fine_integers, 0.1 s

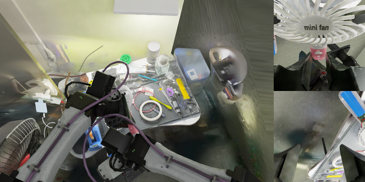R 160 50 78, 0 21 -98, 76 63 13, 79. L 255 71 145, 19 -50 -85, 18 -83 53, 27. Camera 51 29 846, 43 3 -90, 5 -100 -1
16026,4998,7752,-12763,-27595,-2872,7928,25517,7130,14494,25759,3059,1771,2732

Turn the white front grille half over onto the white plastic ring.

16713,2575,11624,-18313,-21365,-5477,7976,28941,2915,15652,21543,4303,1875,0
